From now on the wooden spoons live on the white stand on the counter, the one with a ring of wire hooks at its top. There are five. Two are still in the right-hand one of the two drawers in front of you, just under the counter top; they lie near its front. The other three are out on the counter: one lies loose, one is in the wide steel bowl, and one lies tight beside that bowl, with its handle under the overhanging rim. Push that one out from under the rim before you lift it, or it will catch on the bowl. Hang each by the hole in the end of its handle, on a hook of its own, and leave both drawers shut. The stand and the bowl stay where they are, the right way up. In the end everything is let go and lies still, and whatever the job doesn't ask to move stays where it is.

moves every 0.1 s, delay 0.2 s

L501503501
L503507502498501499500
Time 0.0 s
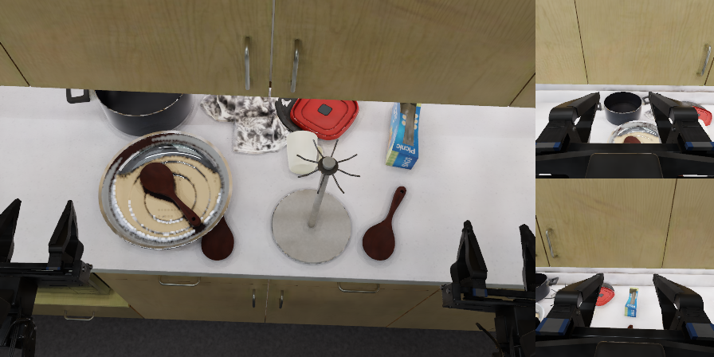C562 R577640309507493600600498493066 L427642315500495600600501500065

L509521504495503497494
L515536506491505495494
L522553509486507494488
L526563510483508494491
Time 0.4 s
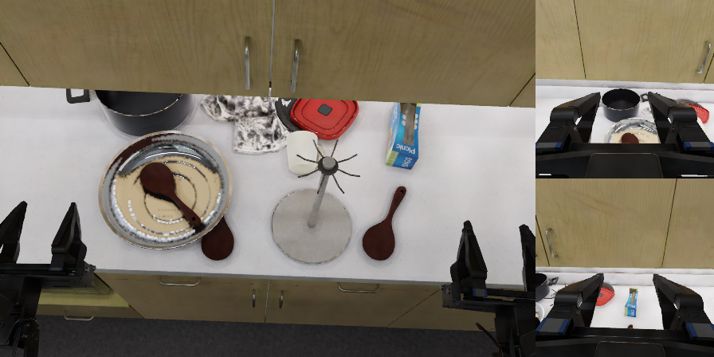C562 R577640309507493600600498493066 L428647315501499600600498499062

L528568510481507495487
L528569510480506495491
L529570509479506497487
L527569509478505499491
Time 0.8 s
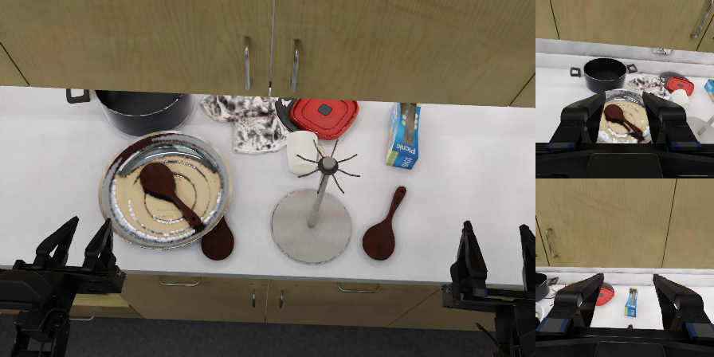C562 R577640309507493600600498493066 L436668319510520598599489492047

L527568509479503501487
L528565511481503502491
L529564512483502503487
L528563513485502504491
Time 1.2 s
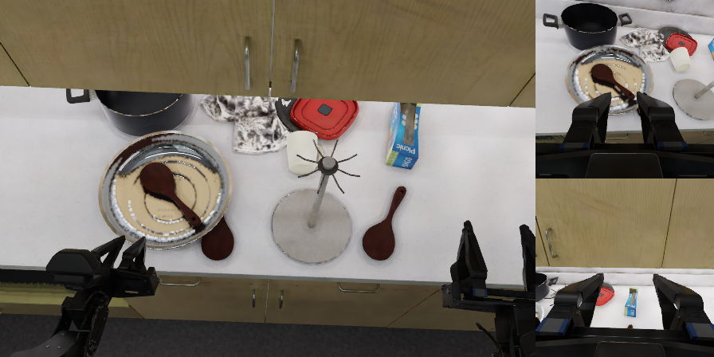C562 R577640309507493600600498493066 L446694321514546587599486491031

L528561513488501505487
L527560512489501506492
L525556511492501506490
L523551511494501506493
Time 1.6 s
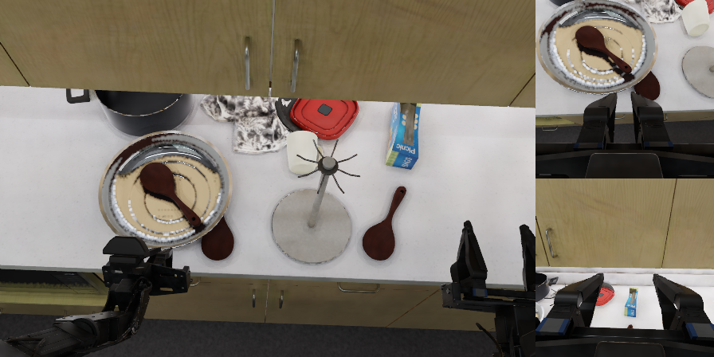C562 R577640309507493600600498493066 L455718324512564576599490492015

L519543513498500505500
L515536514500499504500
L511526515502499502500
L507519516503499502500
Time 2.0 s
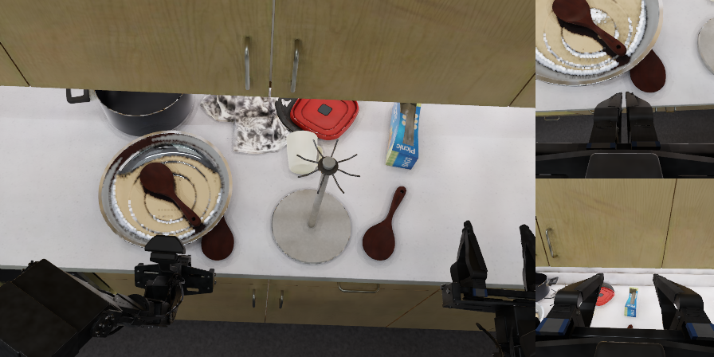C562 R577640309507493600600498493066 L462737327507571570600497493003

L505509514503499501500
L504504511
L504499508
L503496506
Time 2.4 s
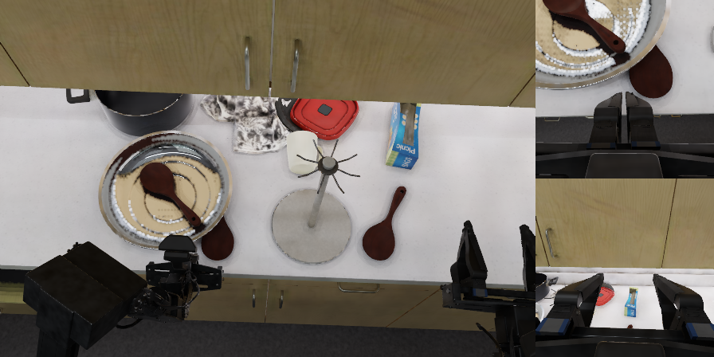C562 R577640309507493599600498493066 L463746331504571571600500495003

L503494505
L502493504
L502494504
L502493504
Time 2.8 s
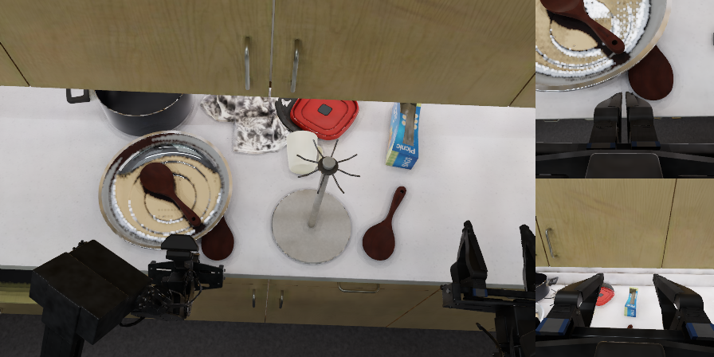C562 R577640309507493600600498493066 L463747332503570571600500495003

L502494503
L502494503
L502495503
L502495502
L501497502
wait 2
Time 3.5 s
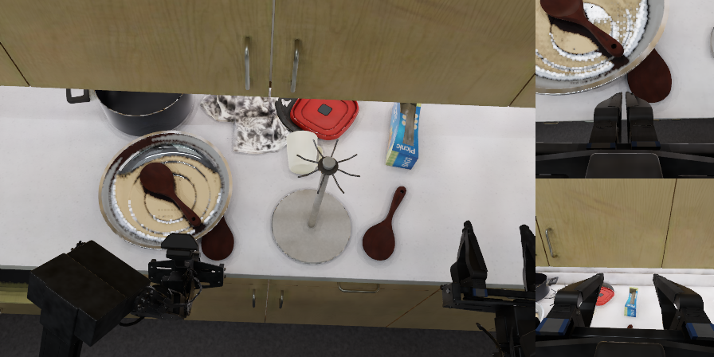C562 R577640309507493600600498493066 L464746332504569572600500495003

hold
L497510506505500500500
L495520513510501500500
L493527514509500500500
L493527512505500500500
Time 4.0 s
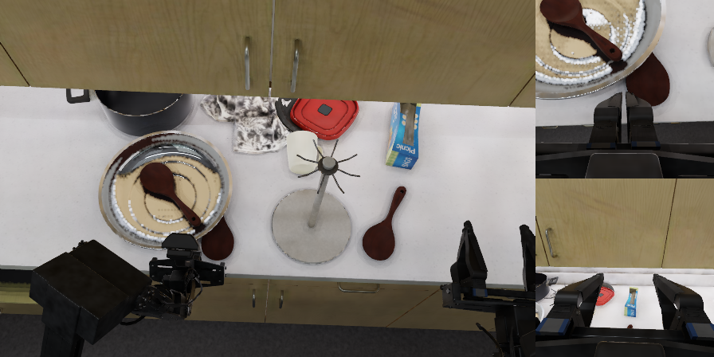C562 R577640309507493600600498493066 L464746334505566575600499494003

L500520507
L505516502
L512511498496500500500
L519509495494502500500
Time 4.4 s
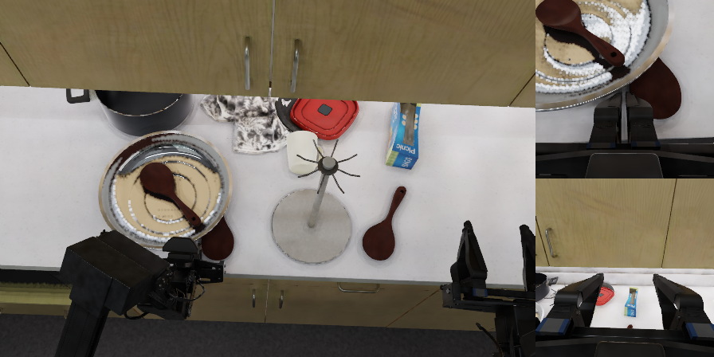C562 R577640309507493600600498493066 L464752339505560580600500494003

L523507494493503501500
L524504496493503501500
L526500499494502500500
L528500501494502500500
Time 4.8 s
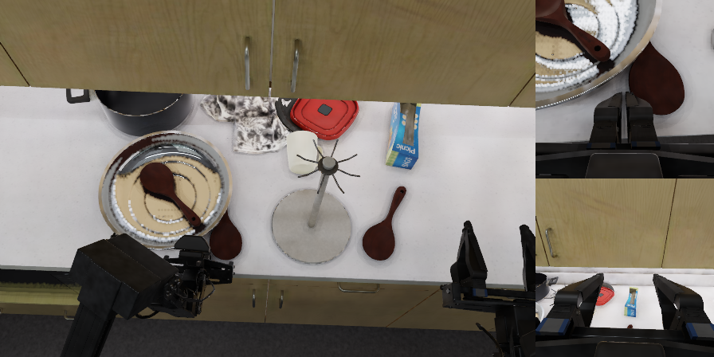C562 R577640309507493600600498493066 L469755338506565576600500492003

L529500502493503500500
L527500503493503499500
L519500501495502499500
L517500502496501499500
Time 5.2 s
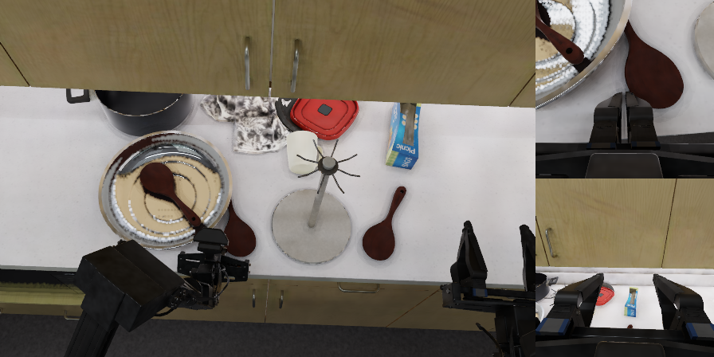C562 R577640309507493600600498493066 L478755339508570571599501489003

L516499503496501500500
L516500503496502500500
L512500501497501499500
L512500501
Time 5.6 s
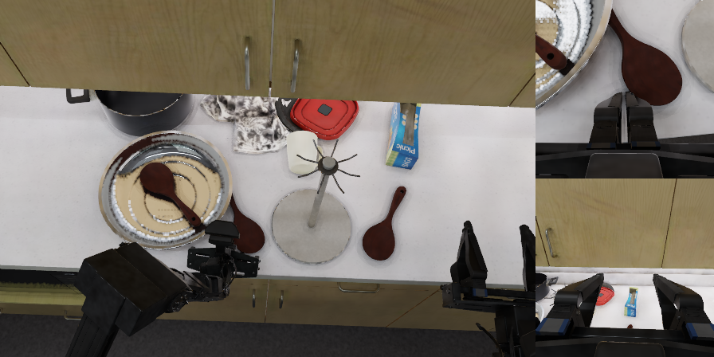C562 R577640309507493600600498493066 L483755340508574567599500487003

L511499501498501499500
L512500501498502500500
L511500502497502500500
L512500503
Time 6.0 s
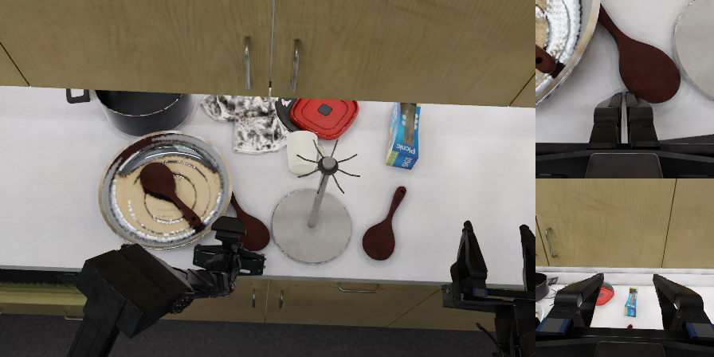C562 R577640309507493600600498493066 L486755340509576565599500486003

L510500501
L506501500
L504501499
L503502498
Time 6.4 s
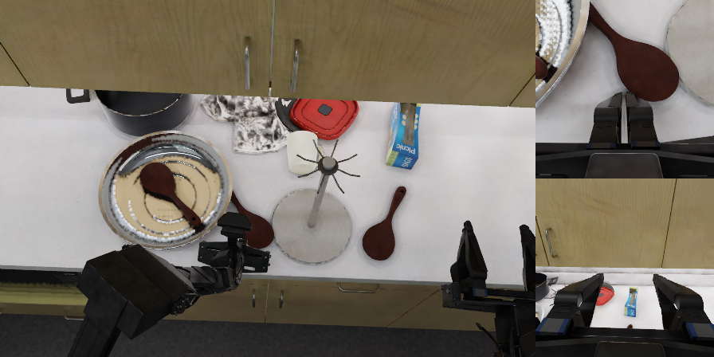C562 R577640309507493600600498493066 L488755341510577563599500485003

L503501499
L503502498
L503501499
L502502498
L500502498
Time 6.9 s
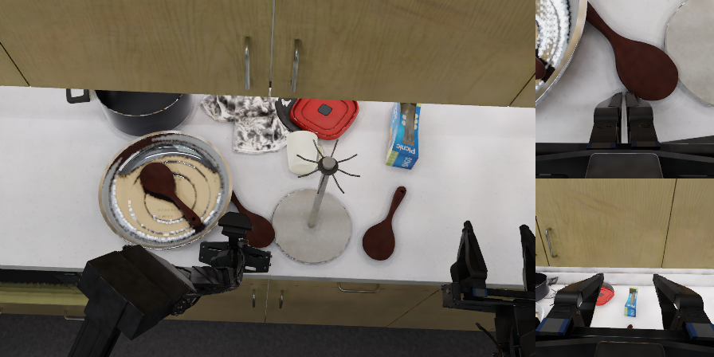C562 R577640309507493600600498493066 L489755341510577563599499485003

hold
hold
L496503498497492501500
L493503496495484502500
L489503507494486508500
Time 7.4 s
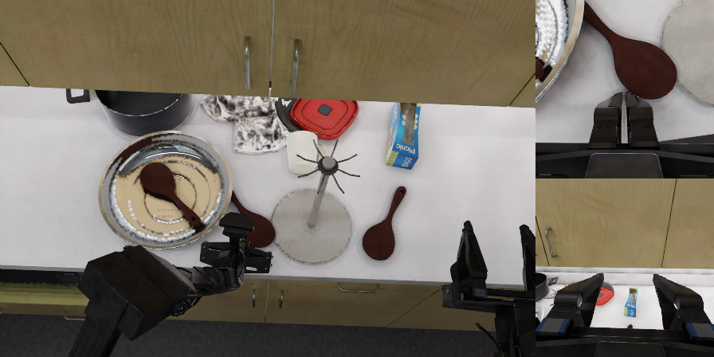C562 R577640309507493600600498493066 L489755341510577563599500485003

L486502520494492513500
L486501530494494515500
L486500535495494514500
L489501533496494512500
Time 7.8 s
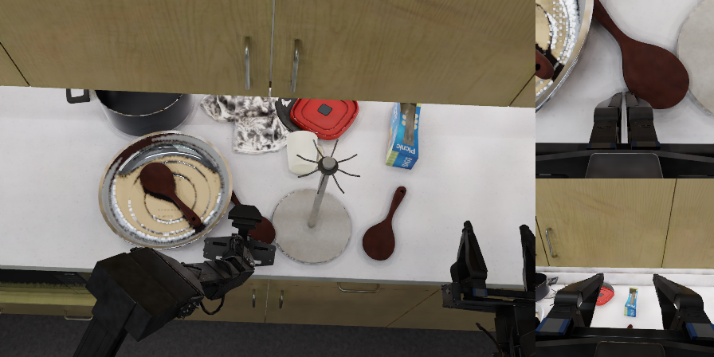C562 R577640309507493600600498493066 L487755345494580559599512493003

L493500531498494510500
L498500527497495507500
L501500525497496503500
L504500523495496498500
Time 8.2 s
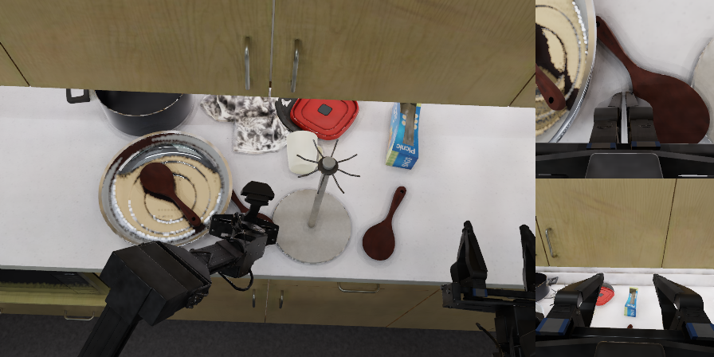C562 R577640309507493600600498493066 L485756356479580555596528496003

L506499521494496494500
L509499518493496491500
L511500516492495489500
L513499515491495488500
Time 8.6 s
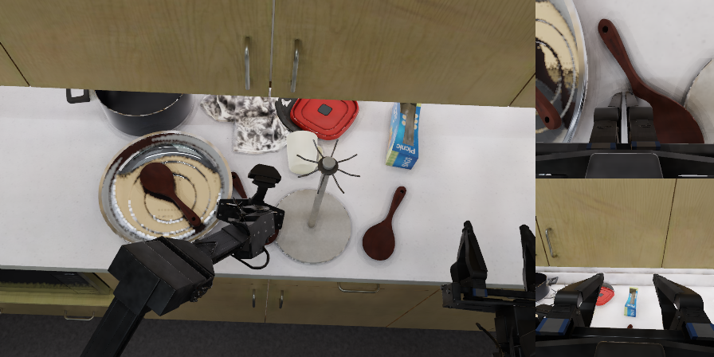C562 R577640309507493600600498493066 L488756362478584549596527496003

L514498514491496487500
L510487510492496489510
L505476505494495492510
L505473505493494492522
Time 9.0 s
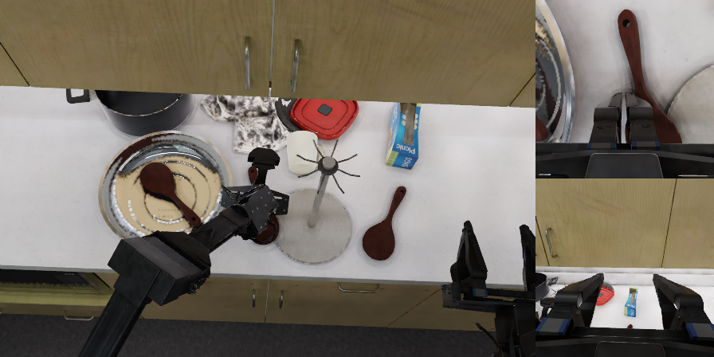C562 R577640309507493600600498493066 L493756366487591538599516497004

L509469509492493490517
L512466512491492488526
L510470511490491488518
L504480510493493492510
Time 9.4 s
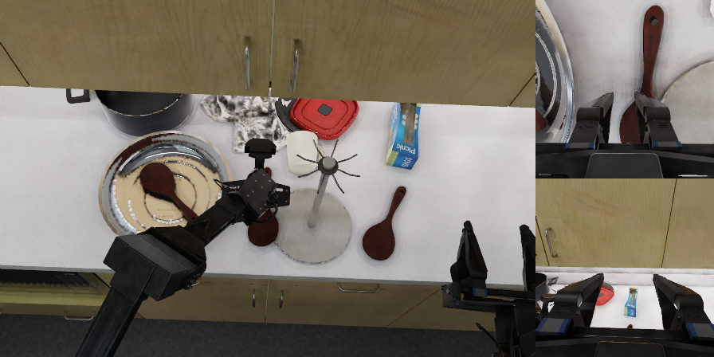C562 R577640309507493600600498493066 L495752365492597525600508501031

L500489507497496496500
L500494506
L501494506
L501494506
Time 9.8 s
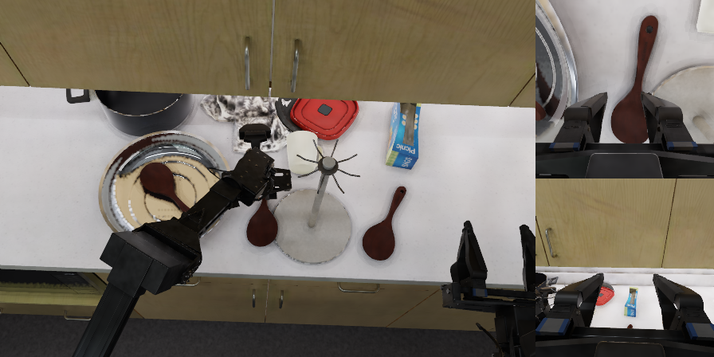C562 R577640309507493600600498493066 L496747366497599515600501508044

L500494506
L499493506
L501495504
L500496503
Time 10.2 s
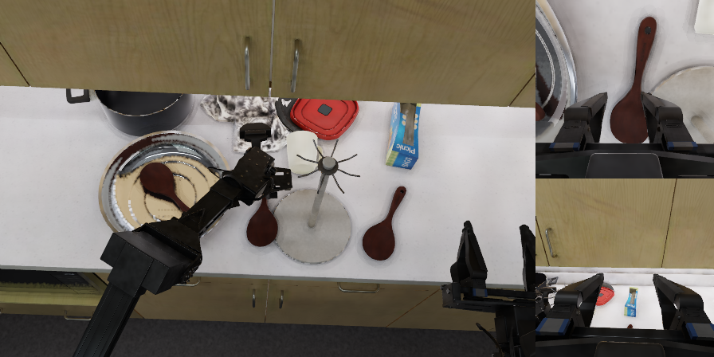C562 R577640309507493600600498493066 L497746367498599516600501508044

L500496503
L499496503
L500497501
L499498500
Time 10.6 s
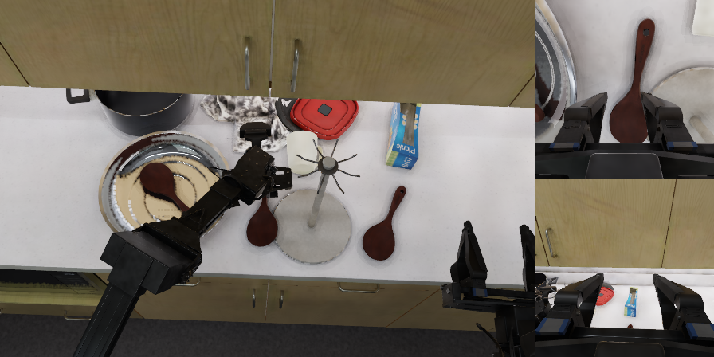C562 R577640309507493600600498493066 L497746367498599516600500508044

L500498500
L500498500
L500498500
L500498500
L500498500
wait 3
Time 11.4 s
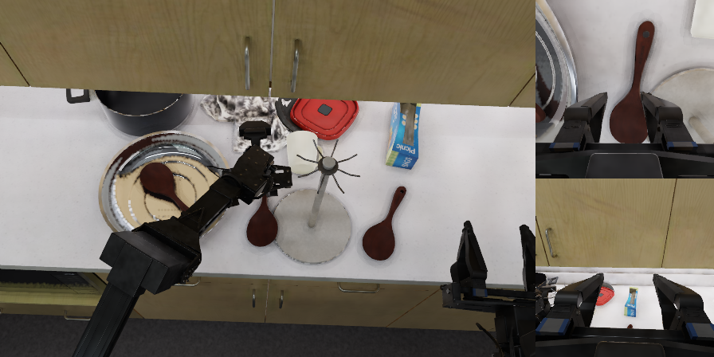C562 R577640309507493600600498493066 L497746368499599517600500508044

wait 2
L502504501501502500500
L505507502502504500500
L507514503503506500491
L510520503502508500491
L509521500501507501495
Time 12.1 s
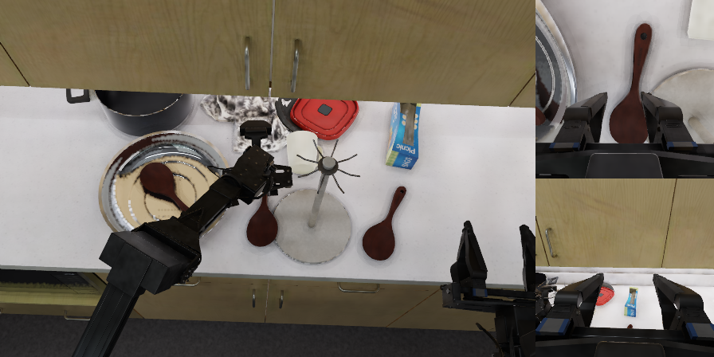C562 R577640309507493600600498493066 L497745369500598519600499506043

L510523498501506501494
L511522498501506501495
L511522498501506501500
L508519497500505501500
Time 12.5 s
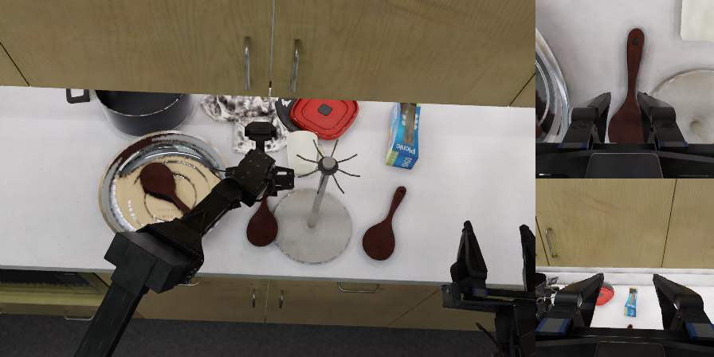C562 R577640309507493600600498493066 L499749370501598522600499499033

L505518498
L504518498
L503520498
L503520498
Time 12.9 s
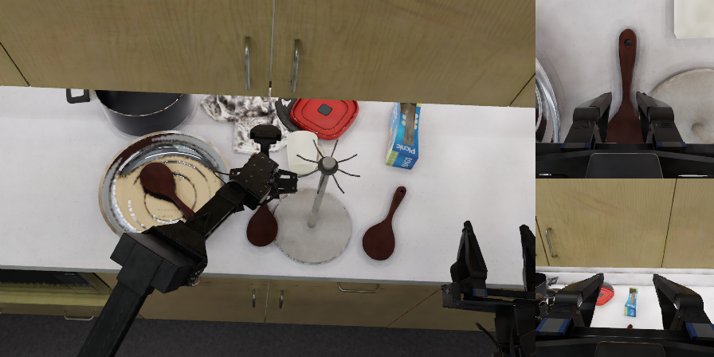C562 R577640309507493600600498493066 L501751371502597523600499494032

L502519498
L502515498
L502513497
L502512496
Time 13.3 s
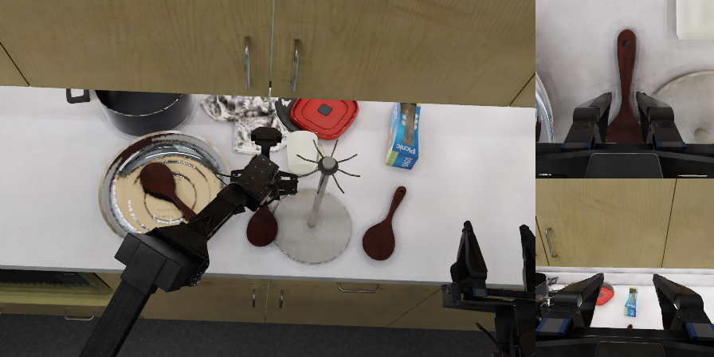C562 R577640309507493600600498493066 L501754371502597523600499494032

L501512497
L501512496
L501509497
L501505497
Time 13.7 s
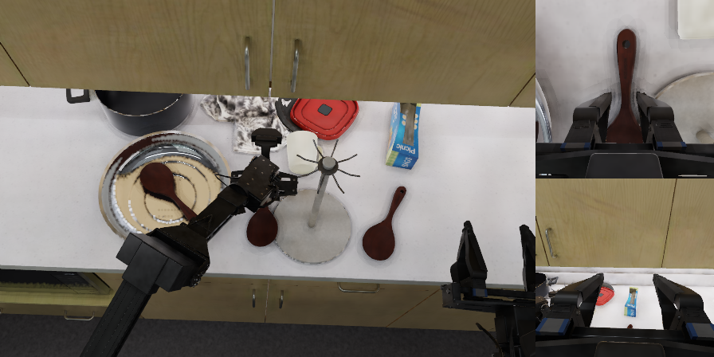C562 R577640309507493600600498493066 L501755371502597523600500494032

L501504498
L502504498
L502504497
L501504497
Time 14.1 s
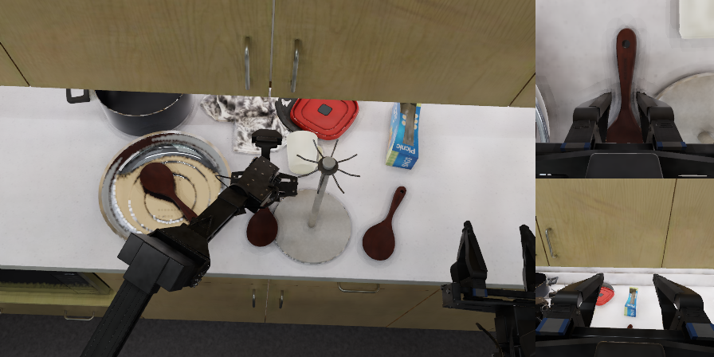C562 R577640309507493600600498493066 L501756371502597523600500494032

L501504497
L500504497
L501504497
L501504497
L501504497
L500503497
L500504497
L501503497
L501504497
L501502497499500500489
L501499497499500500489
L501499497499500500473
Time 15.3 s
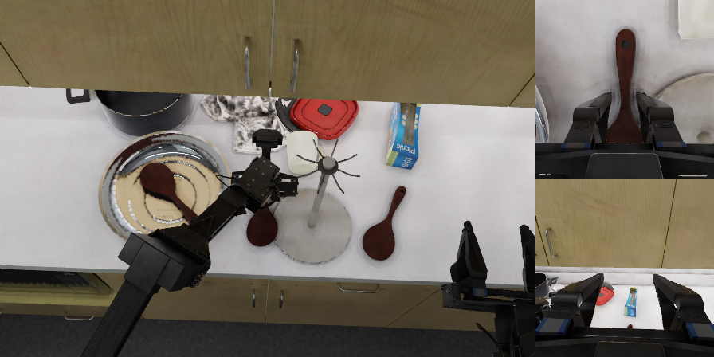C562 R577640309507493600600498493066 L501756371502597523600500493030

L501499497499500499478
L501500497499500499488
L501499498500499499488
L502499497499499500488
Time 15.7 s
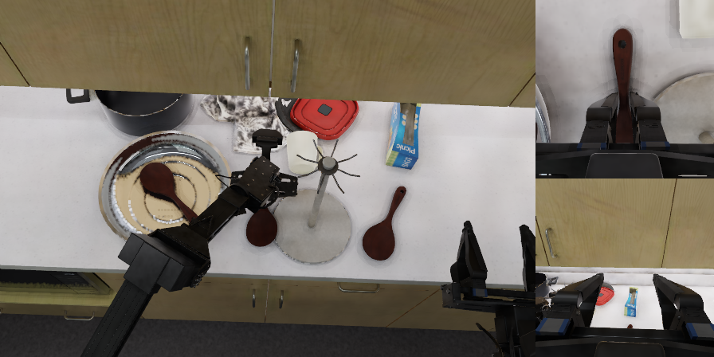C562 R577640309507493600600498493066 L501756371501597523600500493013

L501500498
L501500497
L501499499
hold
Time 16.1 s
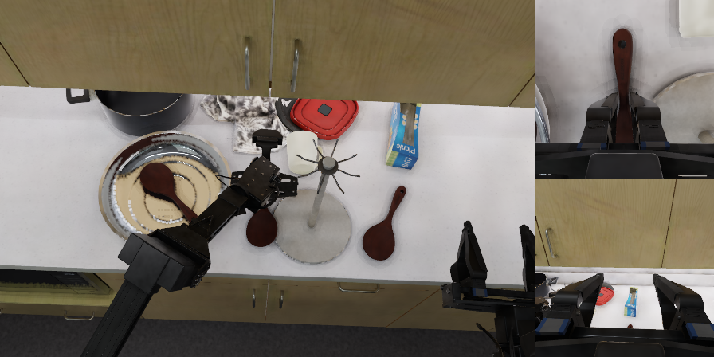C562 R577640309507493600600498493066 L501756371501597523600500493013

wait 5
L501499499
L501500499
hold
L502499500
hold
hold
hold
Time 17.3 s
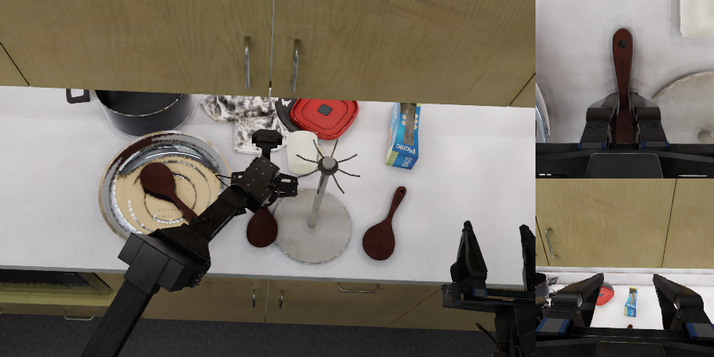C562 R577640309507493600600497493066 L501756371501598522600500494013

hold
L500497500
L499493500
L495478496501502500490
L493462494503504500490
L491443492510509498490
L490428493517514496490
L491430491522517494490
L492440487523518494490
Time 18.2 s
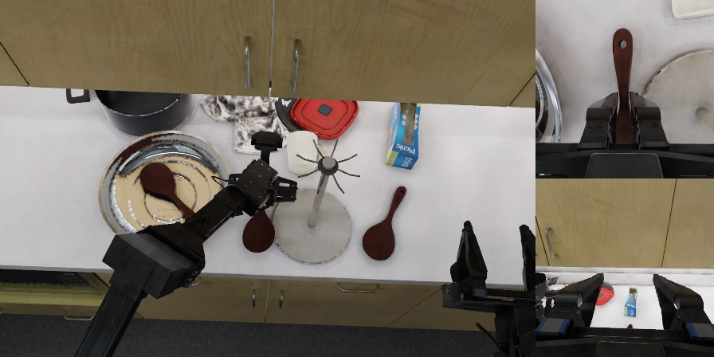C562 R577640309507493600600497493066 L500747365504597525599500487013

L494450486524519493490
L495455486524519492490
L495458486524518491490
L495461483523518491490
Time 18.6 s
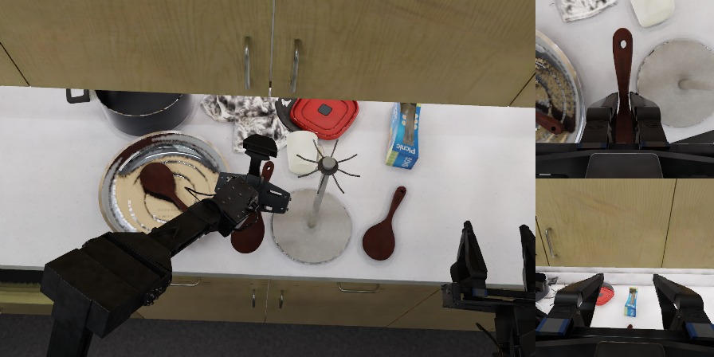C562 R577640309507493600600497493066 L499730360520587546594497465013

L495462483523518489490
L494463484523517489490
L491464485523515488490
L492465484523514487490
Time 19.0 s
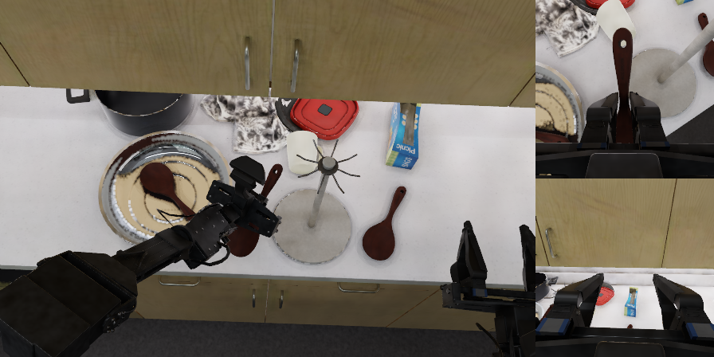C562 R577640309507493600600497493066 L501718352542569559582498443013

L492466483522513486490
L493467483521513486490
L495470485519511486490
L497472487518510487490
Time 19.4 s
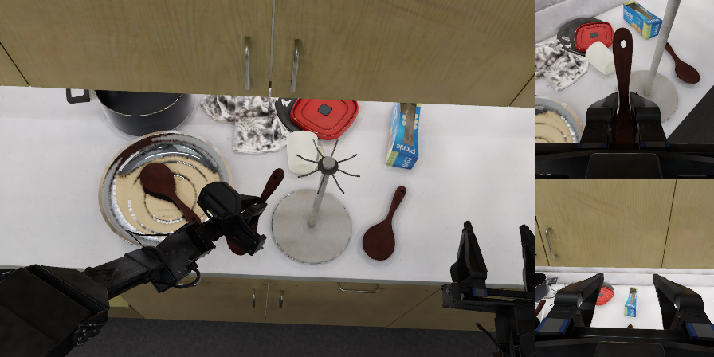C562 R577640309507493600600497493066 L501707346563544564570501429013

L501477492516508488490
L502483495513507489490
L505493500509505492490
L505499503507503494490
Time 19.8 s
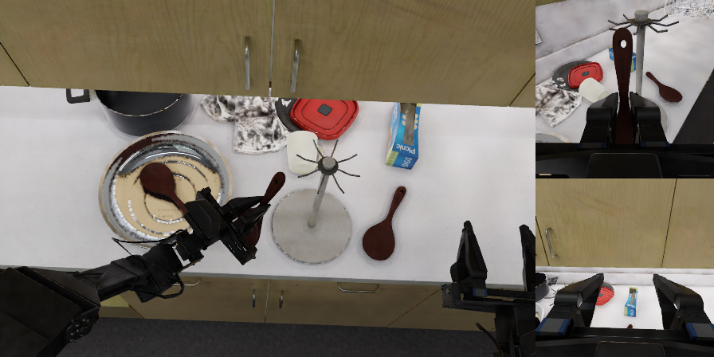C562 R577640309507493600600497493066 L503697341577519561561505421013

L504501506505502496490
L503501507504501497490
L501502506
L499502504
